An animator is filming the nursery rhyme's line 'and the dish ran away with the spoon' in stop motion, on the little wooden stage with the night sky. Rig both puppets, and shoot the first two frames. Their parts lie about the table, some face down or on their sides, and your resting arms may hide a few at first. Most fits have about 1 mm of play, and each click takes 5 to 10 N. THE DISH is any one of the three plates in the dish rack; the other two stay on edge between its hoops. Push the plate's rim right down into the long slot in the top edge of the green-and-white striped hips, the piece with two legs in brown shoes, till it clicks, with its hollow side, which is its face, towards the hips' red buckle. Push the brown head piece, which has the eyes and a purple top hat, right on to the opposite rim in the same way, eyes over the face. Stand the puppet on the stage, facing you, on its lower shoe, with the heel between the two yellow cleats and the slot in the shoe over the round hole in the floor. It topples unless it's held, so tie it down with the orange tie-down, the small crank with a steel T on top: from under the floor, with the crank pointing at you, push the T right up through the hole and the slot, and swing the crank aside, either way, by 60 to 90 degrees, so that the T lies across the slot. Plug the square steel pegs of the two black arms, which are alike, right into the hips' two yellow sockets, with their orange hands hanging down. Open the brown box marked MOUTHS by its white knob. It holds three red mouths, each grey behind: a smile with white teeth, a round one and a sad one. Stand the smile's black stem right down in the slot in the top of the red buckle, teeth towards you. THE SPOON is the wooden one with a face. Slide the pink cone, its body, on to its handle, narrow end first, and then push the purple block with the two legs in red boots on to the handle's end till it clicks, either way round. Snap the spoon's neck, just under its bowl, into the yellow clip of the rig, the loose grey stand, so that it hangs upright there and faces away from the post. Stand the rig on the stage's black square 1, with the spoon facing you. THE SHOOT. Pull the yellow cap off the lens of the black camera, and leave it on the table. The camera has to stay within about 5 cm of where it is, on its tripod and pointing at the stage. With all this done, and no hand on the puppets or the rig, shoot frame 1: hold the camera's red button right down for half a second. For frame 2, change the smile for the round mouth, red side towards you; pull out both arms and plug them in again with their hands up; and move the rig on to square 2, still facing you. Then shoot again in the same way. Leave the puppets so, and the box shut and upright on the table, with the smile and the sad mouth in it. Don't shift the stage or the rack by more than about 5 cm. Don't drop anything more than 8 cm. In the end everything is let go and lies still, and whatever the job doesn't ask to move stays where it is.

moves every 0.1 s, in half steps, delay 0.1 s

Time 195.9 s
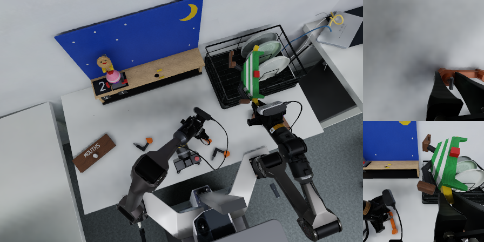C573 R567703330470547583594499534016 L513764315510598515582500443032

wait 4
L497474501
L496448501
L472440513499496502490
L450436527499494502490
L452452528499494502490
L443470531497494501490
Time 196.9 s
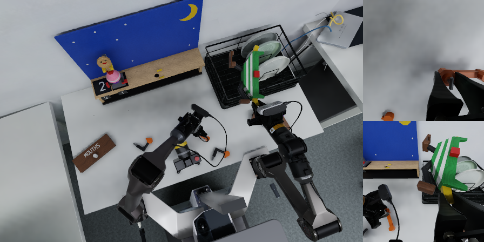C573 R567703330470547583594499534016 L509757317509599515584501446032

L434480532497492503490
L427484534497492503490
L419482531497490501490
L416482528497490501490
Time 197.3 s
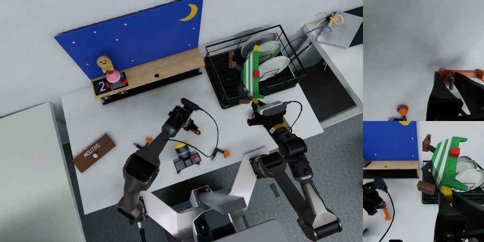C573 R567703330470547583594499534016 L498756323506599514587502450032

L417480524498490499490
L416480517498490499490
L416478511496490499490
L417480507496490499490
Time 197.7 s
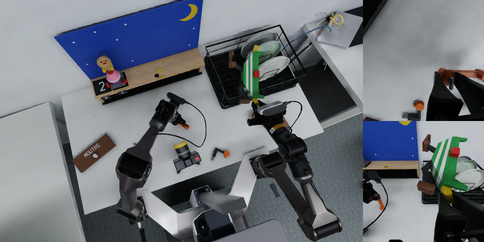C573 R567703330470547583594499534016 L481754328503599514590503457032

L417478501497490497490
L417476494499490496490
L416476492499490496490
L417474488501492496490
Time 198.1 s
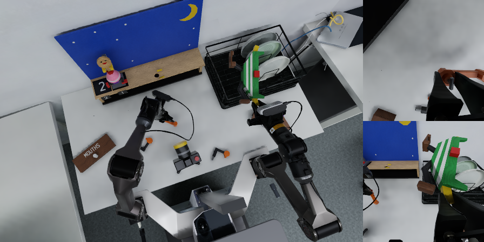C573 R567703330470547583594499534016 L469752329503599514592503462032

L419474484502492494490
L420474480504494495490
L421476479506496496490
L423478479508498494490
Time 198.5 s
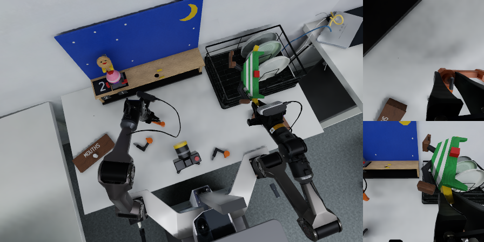C573 R567703330470547583594499534016 L452750326503599514594502467032

L423482479508498494490
L424492482508502496490
L424502482507508498490
L429508484507510498490
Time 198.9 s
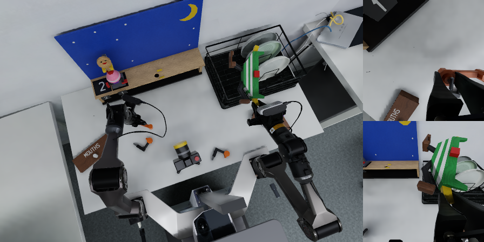C573 R567703330470547583594499534016 L438750322504599517594501467032

L453504490505508498490
L463508496503508497490
L470510500501508496490
L474514502501508496490
